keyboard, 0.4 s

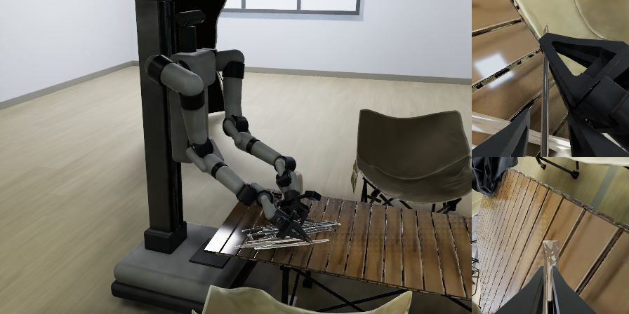R 233 809 1438, 81 46 -35, -56 78 -26, 7. L 199 806 1509, 0 56 -83, -71 -59 -39, 35. Base. Camera 875, 0 34 94, 100 0 0

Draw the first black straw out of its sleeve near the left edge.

R> f1 w1 x7 L> a1 r15 w7 k1 l1 z2
